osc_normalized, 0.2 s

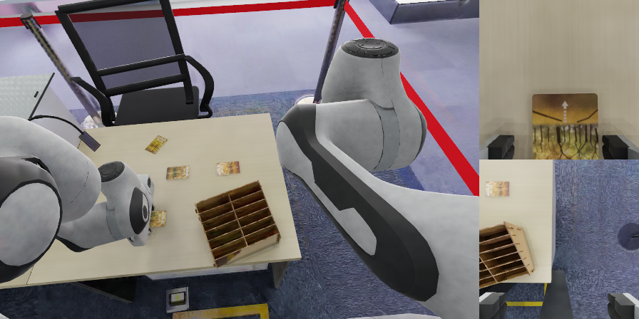R 336 -253 309, 1 -2 -100, 0 -100 2, 78. L 388 229 18, 0 0 -100, 100 -1 0, 68. Camera 34 -61 777, 59 -2 -81, -9 -100 -4

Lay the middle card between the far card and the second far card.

[0.000, 0.000, 0.000, 0.000, 0.000, 0.000, -1.00, 0.000, 0.000, -0.002, 0.000, 0.000, 0.000, -0.73]
